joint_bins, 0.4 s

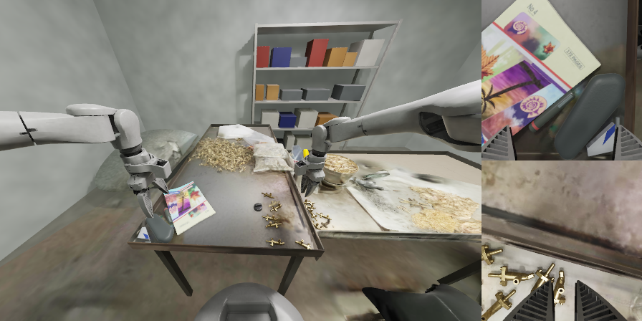R joints 59 -41 -139 -74 30 -6 61, 574 -314 21, -1 0 -100, 97 23 -1, 23. L joints -84 79 141 -118 -10 32 -78, 434 366 121, 0 0 -100, -100 6 0, 110. Base. Camera 49 25 573, 84 0 -54, 0 -100 -1

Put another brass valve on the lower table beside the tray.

154 141 137 102 144 93 141 51 128 128 128 128 128 128 128 233 128 128 128
